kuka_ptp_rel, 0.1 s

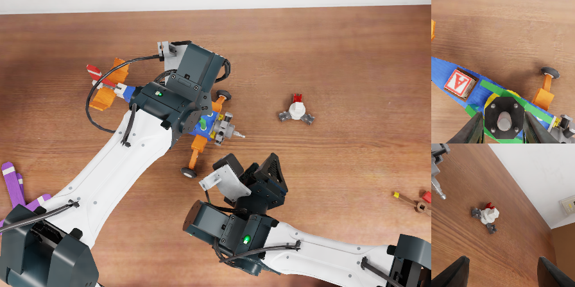R joints 64 88 43 -25 71 11, 262 -74 157, 90 -31 -30, 7 -59 80, 52. L joints -31 98 83 -43 -22 -31, 402 81 199, 60 8 -80, 11 -99 -1, 31. Camera 24 20 904, 36 0 -93, -3 -100 -1

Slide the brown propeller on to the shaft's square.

R: PTP_REL {A1 -1.39, A2 -0.67, A3 0.09, A4 -3.72, A5 -1.44, A6 -0.77}
R: GRIP(48.2)
L: PTP_REL {A1 -0.78, A2 -1.51, A3 -0.20, A4 -1.12, A5 -0.53, A6 -0.47}
L: GRIP(31.8)
